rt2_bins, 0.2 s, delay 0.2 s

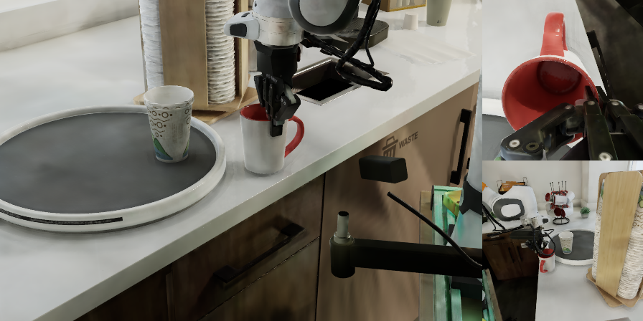R 378 -83 97, 3 -4 -100, -62 78 -5, 6. Camera 177 1014 613, 21 -86 -46, -97 -23 0

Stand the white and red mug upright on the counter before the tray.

0 128 128 124 127 128 127 255
